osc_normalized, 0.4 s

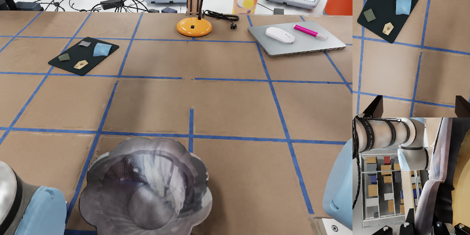R 427 -591 276, -92 31 -22, 21 -7 -97, 17. L 503 259 327, -3 2 -100, 14 -99 -3, 88. Camera -68 11 481, 68 5 -73, 6 -100 -1

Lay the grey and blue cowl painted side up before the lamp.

[0.009, 0.171, 0.295, -0.016, -0.006, -0.187, 1.00, 0.000, 0.000, 0.000, 0.000, 0.000, 0.000, -1.00]
